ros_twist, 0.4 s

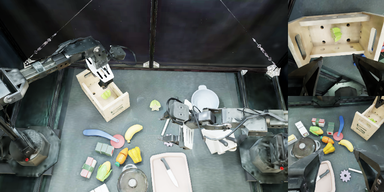R 32 -34 250, 5 81 -58, 100 -7 0, 58. L 259 207 158, -2 1 -100, -79 -61 1, 58. Camera -238 18 1021, 45 1 -89, 3 -100 0

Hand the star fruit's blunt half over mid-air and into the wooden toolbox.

right_twist: {linear: {x: 0.000, y: 0.000, z: 0.000}, angular: {x: 0.00, y: 0.00, z: 0.00}}
right_gripper: {position: 0.058}
left_twist: {linear: {x: 0.001, y: 0.000, z: -0.001}, angular: {x: 0.00, y: 0.00, z: 0.00}}
left_gripper: {position: 0.058}
